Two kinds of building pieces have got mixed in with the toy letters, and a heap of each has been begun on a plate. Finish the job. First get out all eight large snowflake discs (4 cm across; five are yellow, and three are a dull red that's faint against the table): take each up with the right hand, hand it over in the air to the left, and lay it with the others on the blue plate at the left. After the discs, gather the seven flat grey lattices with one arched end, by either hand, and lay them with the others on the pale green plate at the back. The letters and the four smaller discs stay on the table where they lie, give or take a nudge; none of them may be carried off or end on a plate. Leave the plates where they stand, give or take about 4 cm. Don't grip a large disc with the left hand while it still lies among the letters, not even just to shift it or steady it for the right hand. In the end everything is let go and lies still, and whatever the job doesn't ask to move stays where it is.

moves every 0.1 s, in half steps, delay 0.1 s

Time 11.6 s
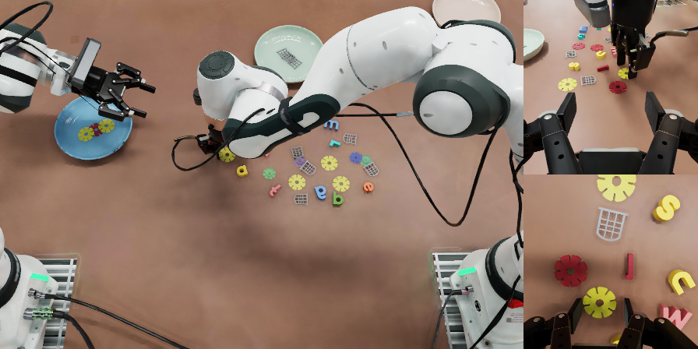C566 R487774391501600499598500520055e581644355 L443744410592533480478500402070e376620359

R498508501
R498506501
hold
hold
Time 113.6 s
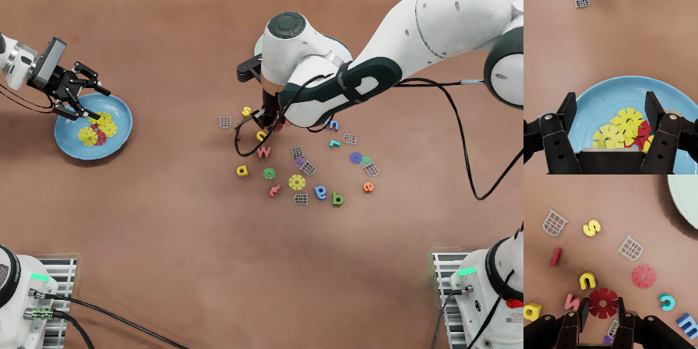C566 R516760404496600501584503554039e601625354 L413754414579558481476500403070e336625352

R432452487493536516490 L587460490497494488500
R428456489493536516490 L586464493498494489500
R424456489493536516490 L589466496498494489500
R421456489493536516490 L590468498500494488500
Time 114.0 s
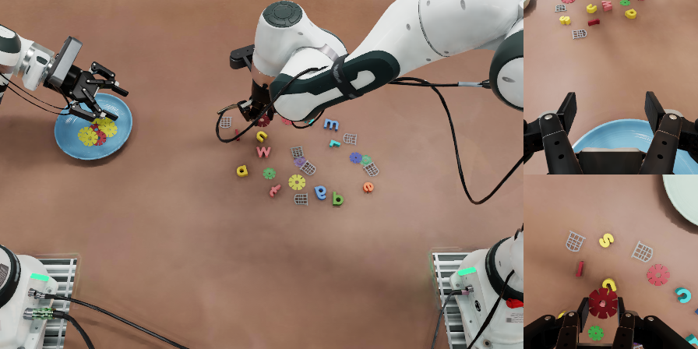C566 R507753403490599500591509539039e600623352 L426748410582553479475499403070e338624351

R418456488493536516490 L593470501500492488500
R417458489493536516490 L597472503499492487500
R416460492494536517490 L602472503499494487500
R417460493494536517490 L604470503500494484500
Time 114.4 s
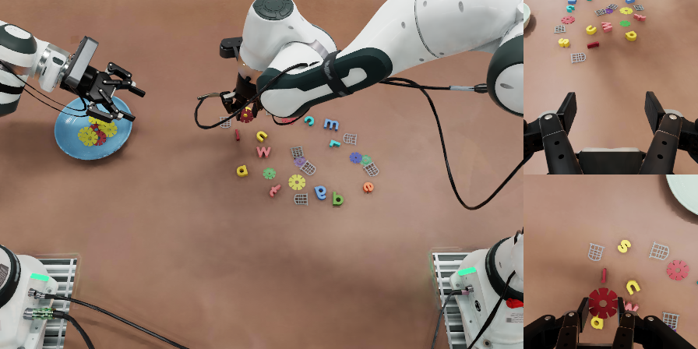C566 R498747403484599501596515525039e599623351 L436744407584550479476499403070e340623352

R416462496494536517490 L608470506499494482500
R415464502494536517490 L608466506498494480500
R413464503495536519490 L607464509498492480500
R414466504495536519490 L604462511498492480500
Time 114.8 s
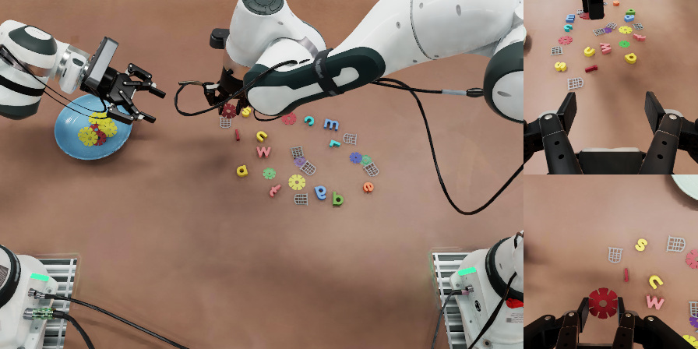C566 R488740401479598502597521509039e597623349 L449741404586546477475499403070e342624354

R421472505494532517490 L594462514500492481500
R431480506495528515490 L579464516501492483500
R439486506496524514490 L568466520500492484500
R446492507495520512490 L558466524500492484500
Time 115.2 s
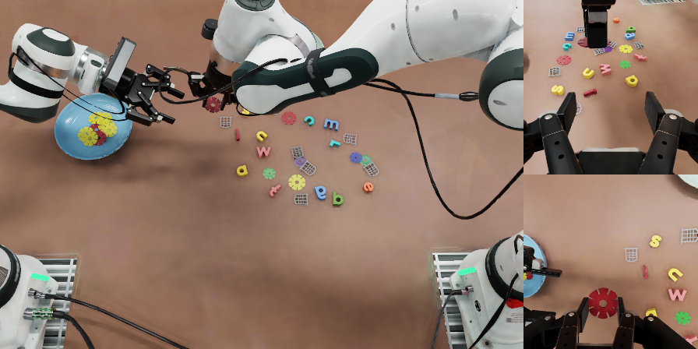C566 R479733402473596506596527493039e594623347 L462737400588542477476498403070e343626357

R450496506495516512490 L550468526501494486500
R453498507495514512490 L547470528502492485500
R457502507495512512490 L544470532504492486500
R456500508495512512490 L546468531504492486500
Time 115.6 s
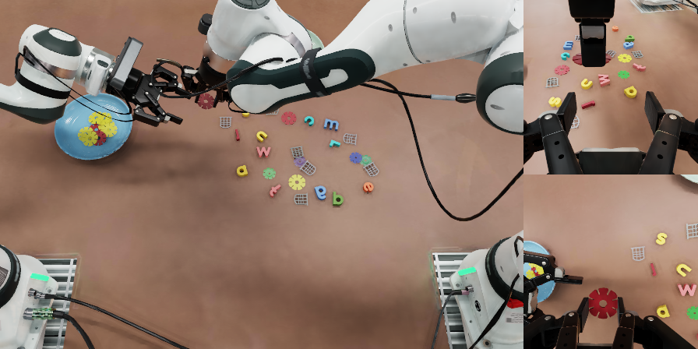C566 R476730402471595507595530487039e593624346 L466735399589540476475498403070e343627358

R453496507494514510490 L548464530504492486500
R456500505496512509490 L542468531502492487500
R463504504497508506490 L534472533502492487500
R470510501497504506490 L528478535503492489500
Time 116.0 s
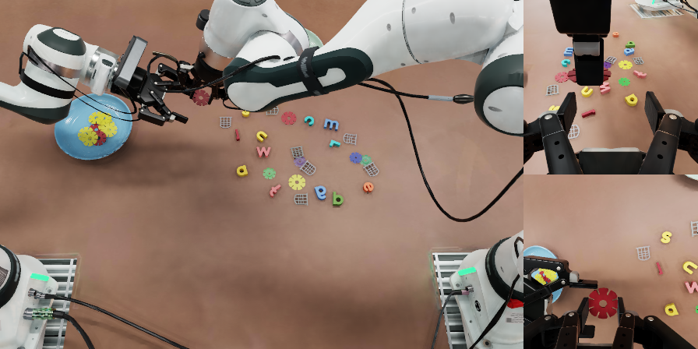C566 R473728403469595508593532482039e593624346 L470732398589538476475498403070e344627359

R475514501497504506490 L524480537503492489500
R476514503496504505490 L523480535503492489500
R476514503496504505490 L523480535503492489500
R476512503497502506490 L522484529501494490500
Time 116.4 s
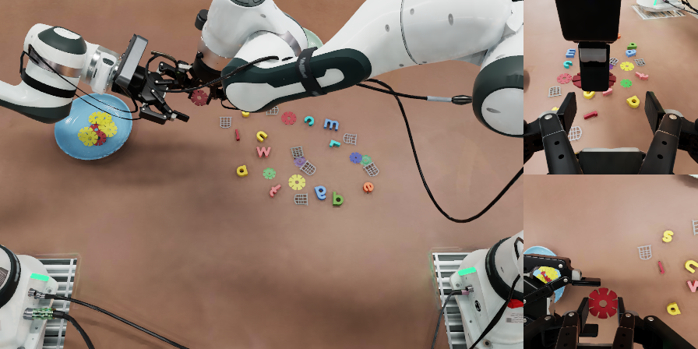C566 R472728403469595508593532481039e592624346 L471731400590538478476499403070e343628359

R480510502 L516490519499496491500
R489506502 L511494510499498494500
L504498502
R502496499
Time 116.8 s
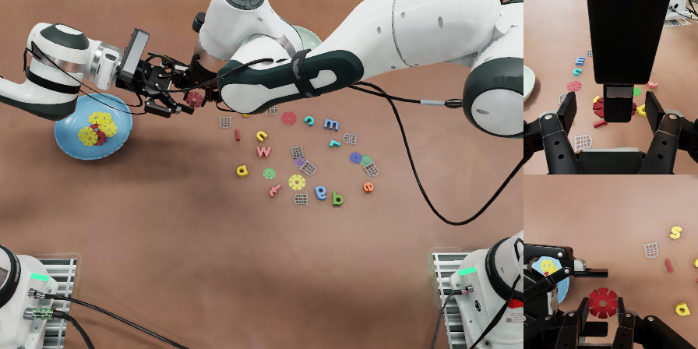C566 R469730403467594507592534479039e590626347 L473730403592534480479500402070e342630361

R503494498 L496502498
R503494498 L495502496
R505496497 L494502497
R505496497 L494502497
R505496497 L494502497
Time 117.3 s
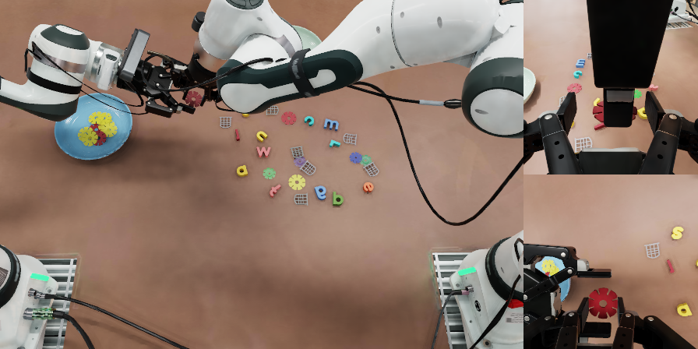C566 R469730403466594507592535479039e590627347 L474729403592533480479500402070e341632362

R505496497 L494502497
R505496497 L494502497
R505496497 L494502497
R505496497 L494502497
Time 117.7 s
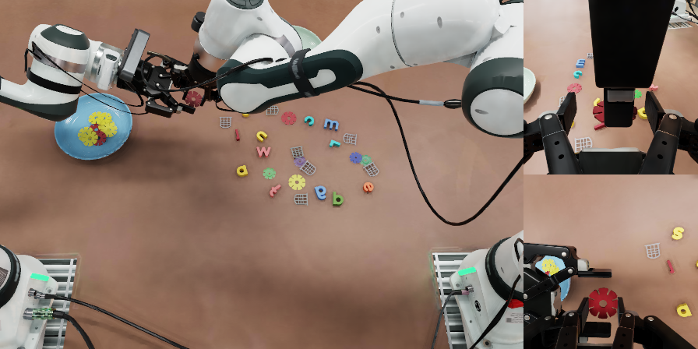C566 R469730403466594507592535480039e590627347 L474729403592533480479500402070e341632362

R505498497 L494502497
R505500497 L495502496
R507500496 L497502495
R505502497 L499502494
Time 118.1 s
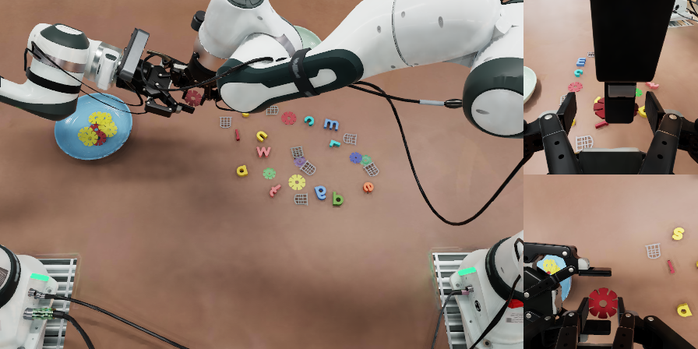C566 R469729403466594508592535480039e590626347 L473729403592534480479500402070e341631362

R505502497 L499500494
R504500500
hold
hold
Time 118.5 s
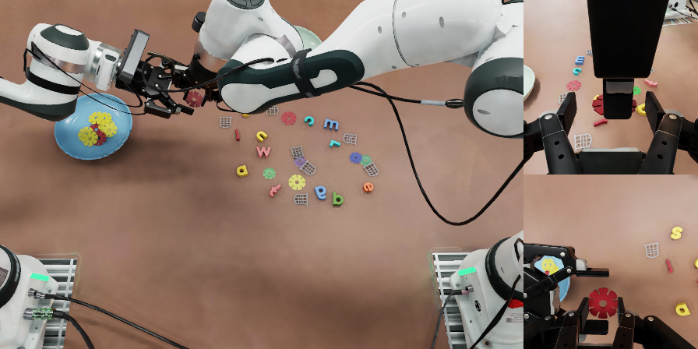C566 R469729403466594507592535480039e591626346 L473730403592535480479500402070e342630361

hold
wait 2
L501500502500500500460
L499500503500500500460
L501500502500500500460
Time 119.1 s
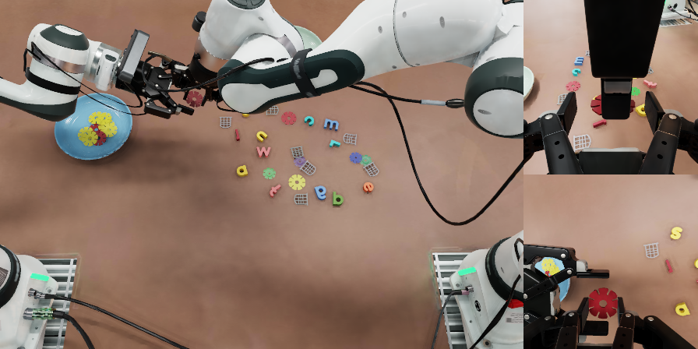C566 R469729403466594507592535480039e591626346 L473730402592534480478500402069e342630361

L501500502500500500460
L500498504500500500461
L500498504500500500461
L500498504500500500461
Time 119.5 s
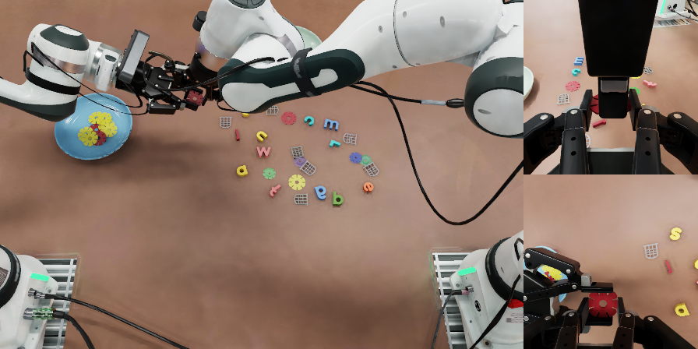C566 R470729403466594507592535480039e591626346 L473730402592534479478500402039e342630361

L500498504
L500498504
L500498504
L500498504
R499500498499500498514 L500500504
R499502498499500498514 L501500502
R498502497499500498514
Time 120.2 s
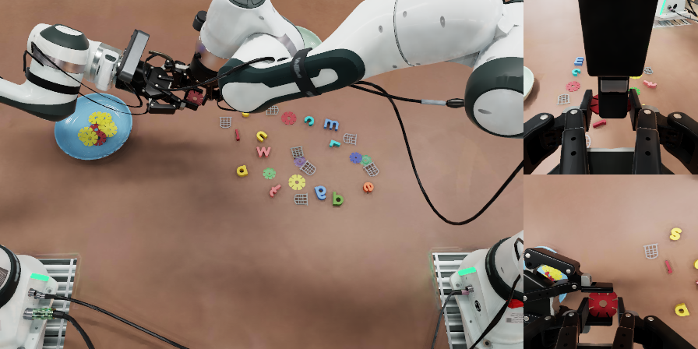C566 R470729403466594507592535480041e591626346 L473730402592534479478500402039e342630361

R499502498500500500509
R497500502
R498500504 L501502495
L501502495
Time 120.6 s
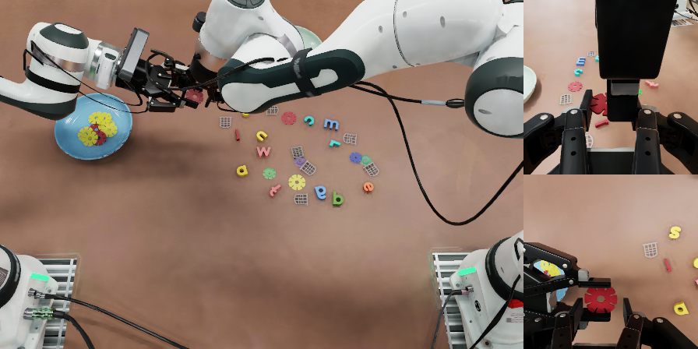C566 R470729402467594507592534480053e591626346 L473729403592534480479500402039e342630361

L501502495
L501502495
L501502495
L501504495
R513498502 L487514498
R527496503502498499500 L474524499
R551500504502492496500 L453536502502500503490
R573504506501486495500 L435542504503500505490
R587510506501480490500 L422542502504502507490
R594514505500478488500 L412538501505502509490
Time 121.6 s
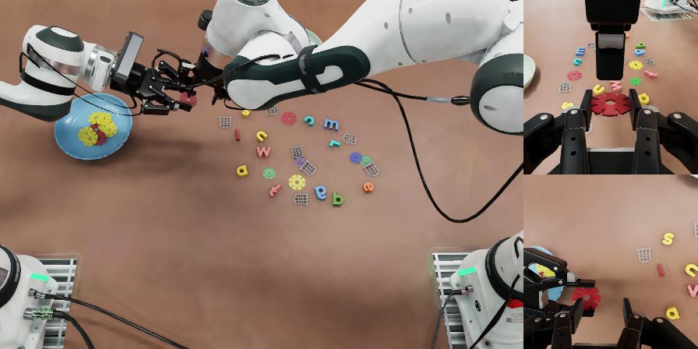C566 R475730405468595507593533484053e593624347 L468735404591536480479498402039e341631361

R594520502499474487500 L407534499505502509490
R592522502499474487500 L405530496506502510490
R589524501499472487500 L406530491507502512490
R587526502499472487500 L406530491507502512490
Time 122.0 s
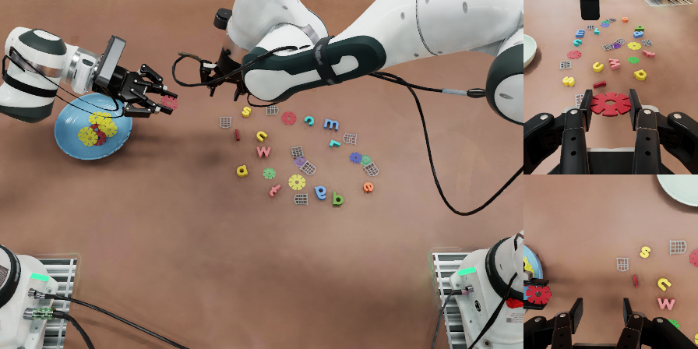C566 R487733408473596505596527495053e598622348 L455740406590540480479498402039e338630358

R585528503499472487500 L407530488505502513490
R584528504499472487500 L407530488507504512490
R582530505501472486500 L408530487507504512490
R583530507501472486500 L408530487506504510490
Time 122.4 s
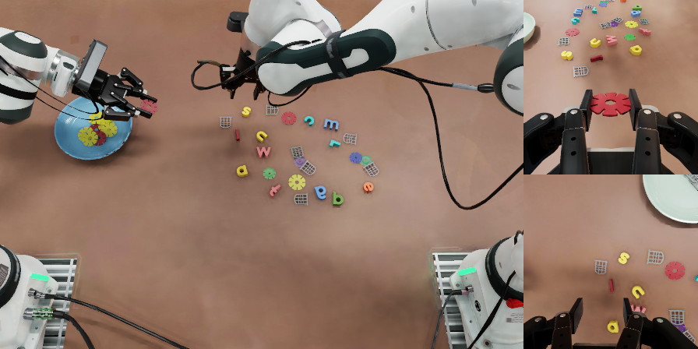C566 R497737410478598502597521507053e600621349 L444744406587545481480498402039e337627354

R582532509502472485500 L410532486506502510490
R583534511502472485500 L410532486506502510490
R584538516504470484500 L412536485506504510490
R582542517504470484500 L415538485508504509490
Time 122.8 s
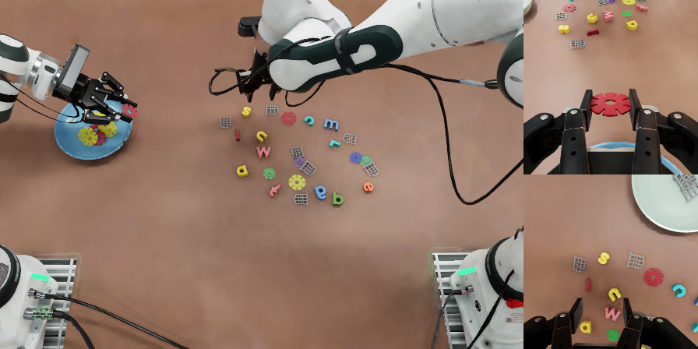C566 R508743412484599499597515521053e603621351 L429750406584551482480497402039e336624351

R578548519504470484500 L417542486508504509490
R574552519504472484500 L424544485508504509490
R555542514505478488500 L447534485508504505490
R543544514503480489500 L458534488508506505490
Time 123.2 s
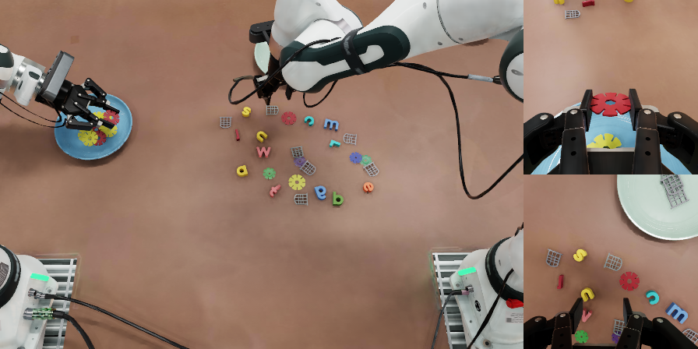C566 R519749415491600499594509533053e605621352 L417756405581556482481497402039e335624350

R535544512503480489500 L466536490508506505490
R531546514504480491500 L469538491506506503490
R528542511502484492500 L477536493508504502490
R521540511502486492500 L486536496508504502490
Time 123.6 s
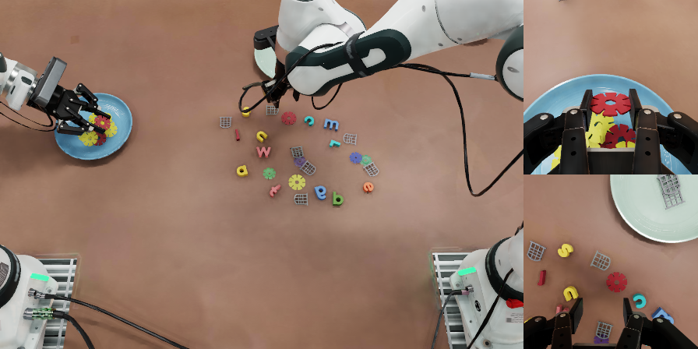C566 R524753416495600499591505541053e605622353 L411760404579559482480497402039e334624349

R516536511503488494500 L496536498507504500490
R512534512503488494500 L503538498507504500490
R509532511504488495500 L506540499507504500490
R507530512502490496500 L508540498506504499490
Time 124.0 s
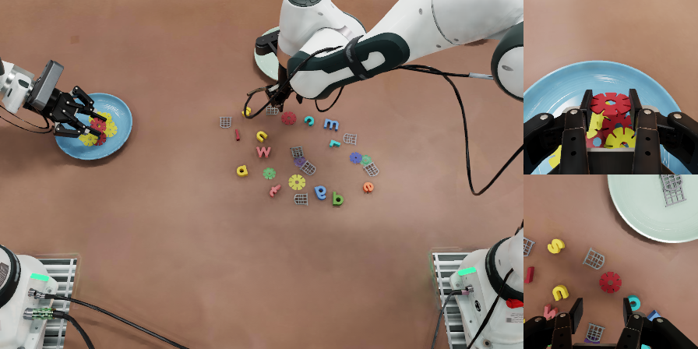C566 R526757416497600499590503544053e604624355 L408762404577561482480497402039e334625350

R505530513502490496500 L508540498506504499490
R504530514502490496500 L511538498505504497490
R501526513505492497500 L512534500507504496490
R499520514503494498500 L513528502506504494490
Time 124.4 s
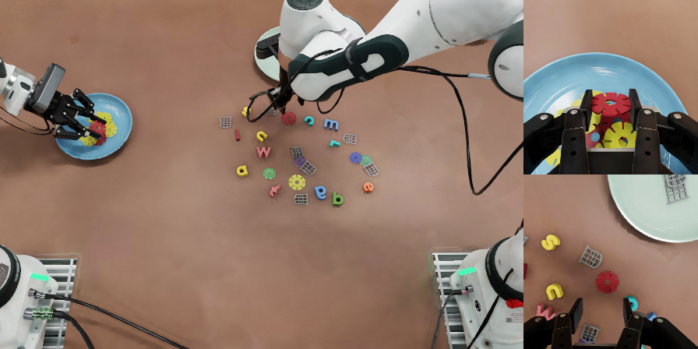C566 R527759416499600498588502547053e604625356 L407765404576563482480497402039e334625351

R496516514503494498500 L513524502506504494490
R496514514503494498500 L513522502506504494490
R495514515503494498500 L514522504506502494490
R496514514503496498500 L514522504506502494490
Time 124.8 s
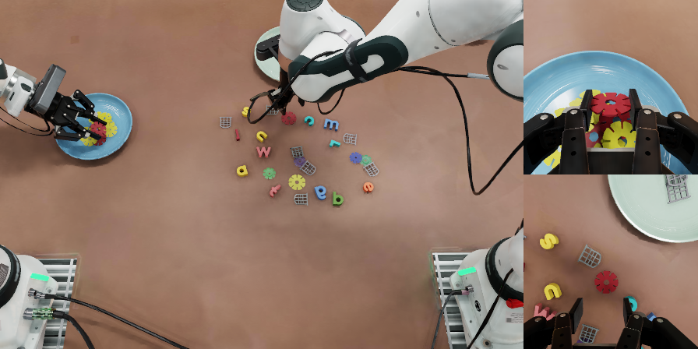C566 R527760416500600498588501548053e604625356 L407766403576563482479497402039e334626351

R495514512 L514520504504502495490
R496512509 L511516503
R496506505 L506508503
R497502502 L502502503
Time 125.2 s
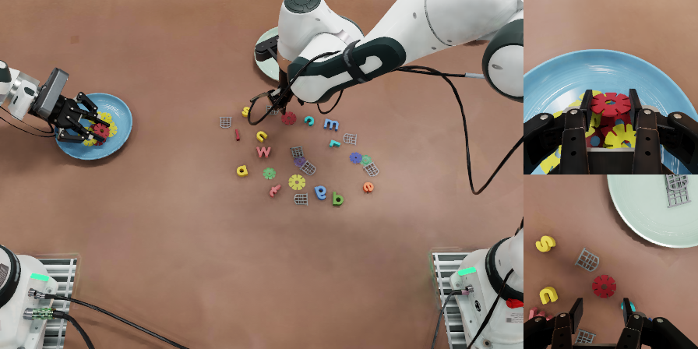C566 R527762417500600499587500549053e603626357 L408768404577562483478499402039e332629353

hold
R500496500 L497496499
R502496499 L496494498
R502496499 L497496495
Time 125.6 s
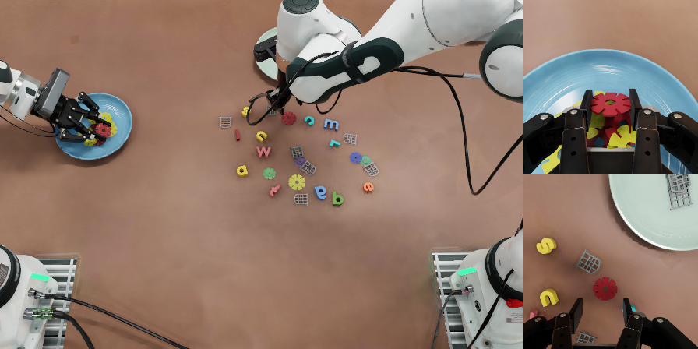C566 R527762418500600500587500549053e602627357 L409769404578561483479500402039e331630354

R503496498 L497496495
R503496498 L497496495
R503496498 L497496495
R503496498 L497496495
R503496498 L497496495
R503496498 L497496495
R503496498 L497496495
R503496498 L499496494
R503496498 L500496493
R503496498 L501498495
R503498498
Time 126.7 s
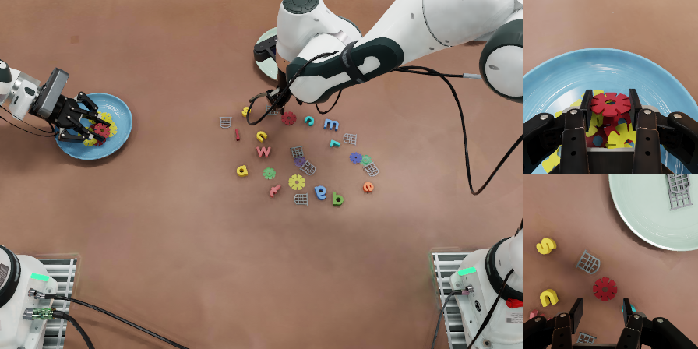C566 R527762418500600500587500549053e602627357 L408769404577562483478500402039e332629353

R502498496
R502500496
R502500496
R502500496
hold
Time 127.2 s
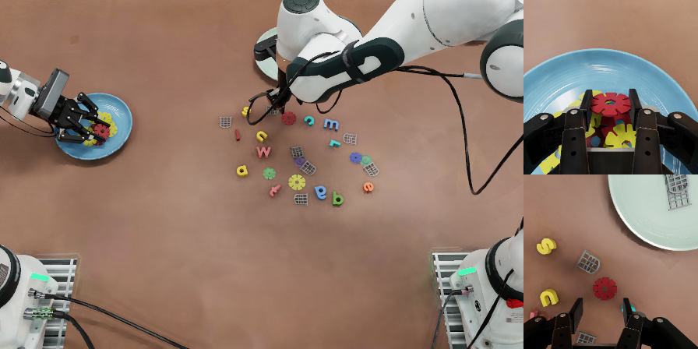C566 R527762418500600500587500549053e603627357 L408768403577562483478500402039e332629353

hold
hold
hold
hold
R498522501 L502498503499498498514
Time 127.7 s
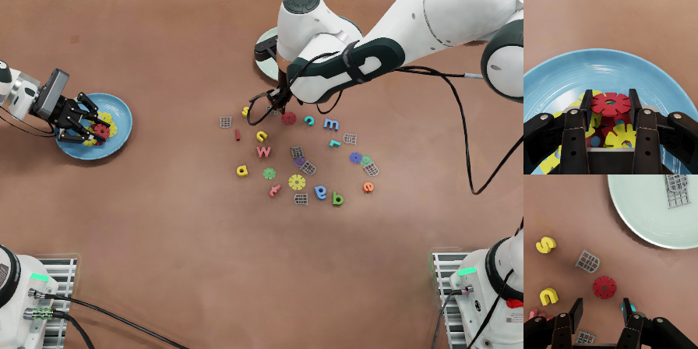C566 R527761418500600500587500549053e603626357 L408768403577562483478500402039e332629353

R498540501 L502498503499498498514
R498552501 L502498503499500498514
R495550503 L502498503501500497511
R489552504
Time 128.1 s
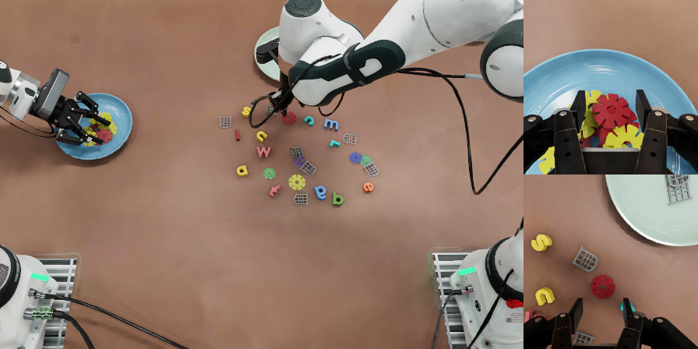C566 R528763417501600500587500549053e603627357 L408768403577562482478499402053e332629353

R487550505 L500500504
R486548508 L500500504
R486544508 L500500504
R486542511
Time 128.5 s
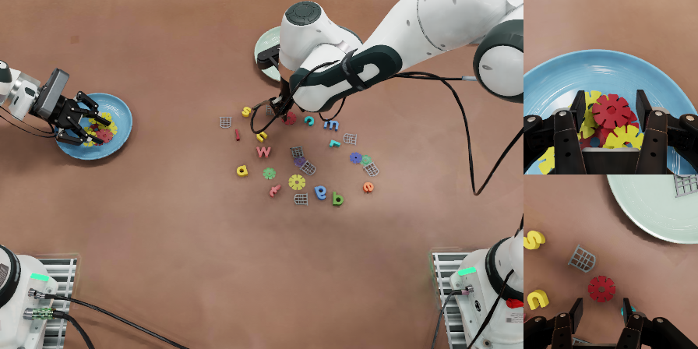C566 R529768416501600500587500549053e601629359 L409768403577562482478499402053e332629353

R486540511
R484536512
R484532512
R484526512
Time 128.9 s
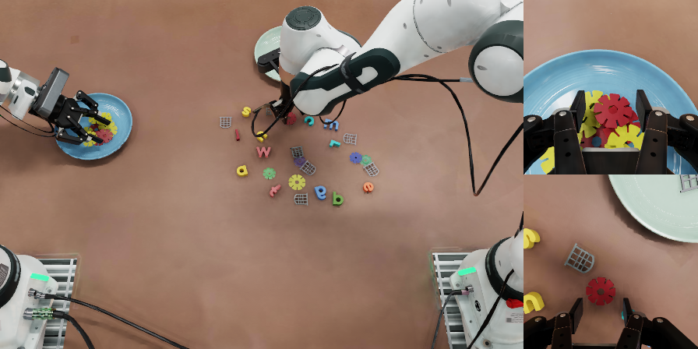C566 R529771416501600500587500549053e601630359 L408768404577562482478500402053e332629353

R484522512
R483520515
R483524515
R484526512
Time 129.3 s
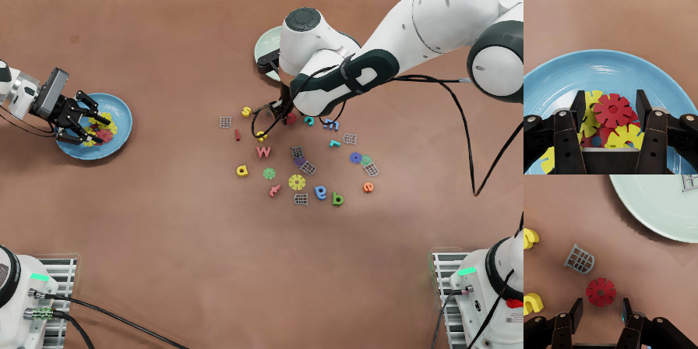C566 R528772416501600500587500549053e600631360 L408768404577562482478499402053e332629353

R487524510
R492516507
R494510506
R494504506
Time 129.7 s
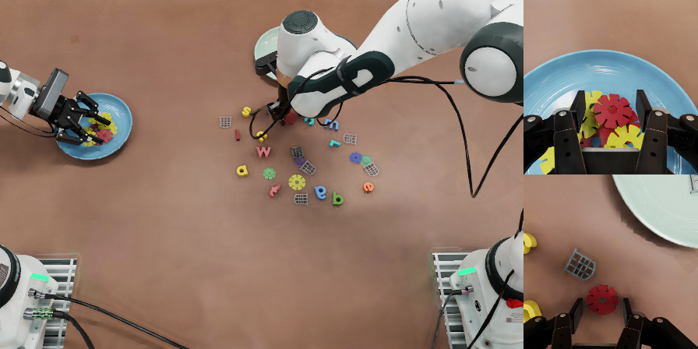C566 R527774417500600500587500549053e599633361 L409768404577561483478500402053e331629353

R496502505
R495504503
R497504502
R498504501
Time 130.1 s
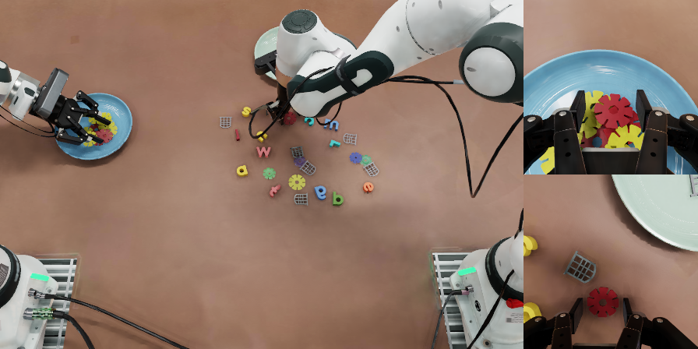C566 R527774417500600500587500549053e599633361 L409768404577561483478500402053e331630353

hold
hold
hold
hold
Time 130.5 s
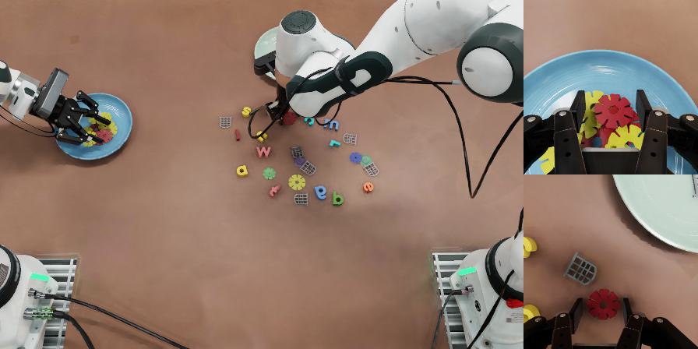C566 R526775418500600500587500549053e599634362 L409768404577561483478500402053e331630353

hold
R502498499500500500494
R502498499500500500494
R502498499500500500494
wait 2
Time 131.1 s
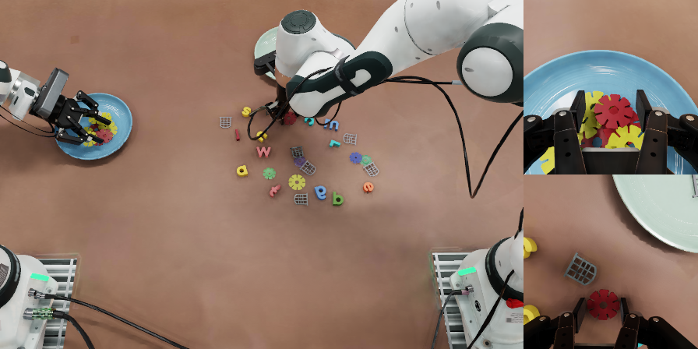C566 R526775418500600500587500549047e599634362 L409768404577561483478500402053e331630353

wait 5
R502498499500500500460
R502498499500500500460
R502498499500500500460
R502502496500500500461
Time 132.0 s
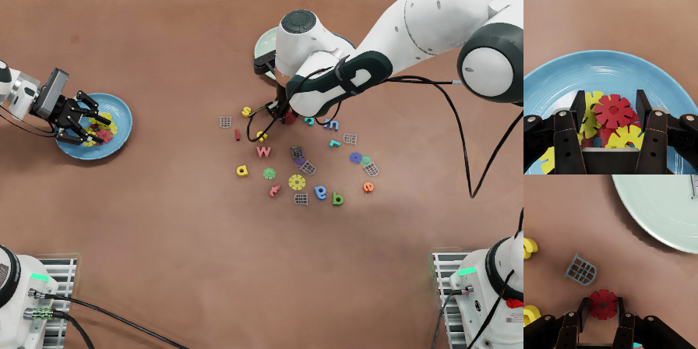C566 R526775418500600500587500549039e599634362 L409768404577561483478500402053e331630353

R502502496500500500461
R502502496500500500461
R502500496
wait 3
R501484497 L500482500
R501466497 L502464499
R489442493499502503490 L512438500
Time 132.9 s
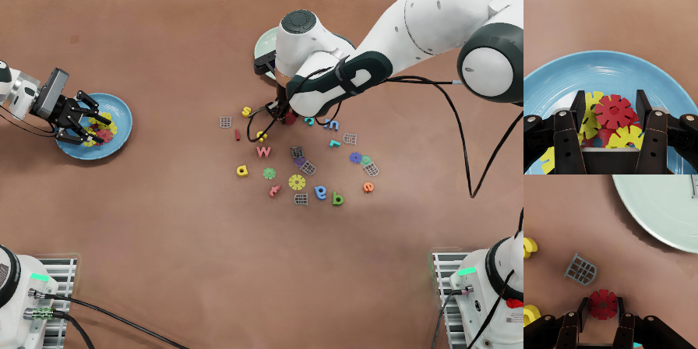C566 R526775418500600500587500549039e599633361 L409768404578561483478500402053e331629353

R478418487499506503490 L519418496497500499500
R462408479497514506490 L535416489495500499517
R449406470494522510490 L547422481495500499517
R438416462494526513490 L561436478492500498517
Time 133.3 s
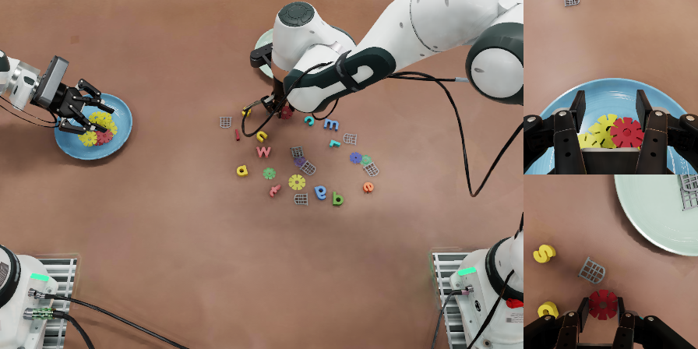C566 R522766418498600502589501546039e600630359 L414758407580558484479503402060e333626350

R433426461492528514490 L571446479491502496500
R429436458492530514490 L577454480491502493500
R424442459490532515490 L580460485490500492500
R418444463491532517490 L583464488490500492500
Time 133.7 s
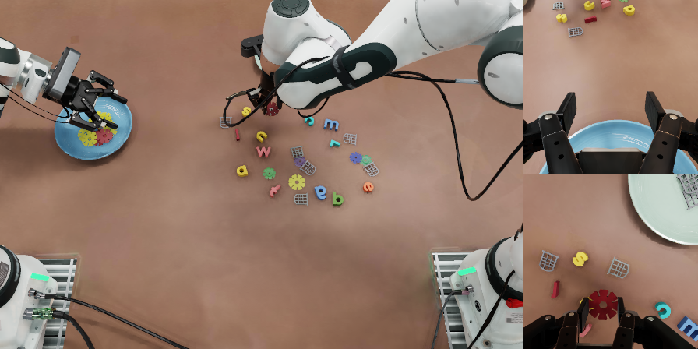C566 R514757414493600502593506535039e600626355 L424751406582555483478503402070e336622348

R412444469492532518490 L588468492492500491500
R408444473492532518490 L594472493492500491500
R404444475492530518490 L598474497491500489500
R403444478493530520490 L599474499491498489500
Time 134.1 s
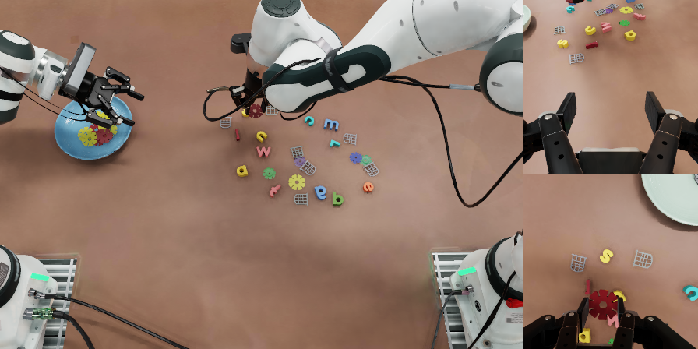C566 R502750408486599502597514518039e598625352 L438744404585550482477502403070e339622350

R402442479493532520490 L603472504492498486500
R402442479493532520490 L603470509491496485500
R403442481493532520490 L604466511493496483500
R406442486494530517490 L599464511493496483500
